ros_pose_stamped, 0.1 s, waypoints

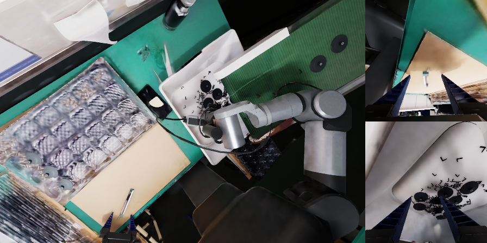R 246 -220 79, -14 -11 -98, 75 -66 -4, 76. L 113 359 17, 22 -38 -90, 86 51 0, 85. Camera 540 26 753, -32 -21 -93, -54 -76 36
right_pose: {position: {x: 0.2465, y: -0.2196, z: 0.0795}, orientation: {x: 0.908, y: 0.410, z: -0.086, w: 0.020}}
right_gripper: {position: 0.0760}
left_pose: {position: {x: 0.1134, y: 0.3589, z: 0.0168}, orientation: {x: 0.482, y: 0.846, z: -0.112, w: 0.197}}
left_gripper: {position: 0.0853}

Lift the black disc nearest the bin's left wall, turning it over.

right_pose: {position: {x: 0.1611, y: -0.2770, z: 0.0449}, orientation: {x: 0.943, y: 0.272, z: -0.188, w: 0.044}}
right_gripper: {position: 0.0768}
left_pose: {position: {x: 0.1127, y: 0.3598, z: 0.0169}, orientation: {x: 0.481, y: 0.848, z: -0.111, w: 0.195}}
left_gripper: {position: 0.0857}
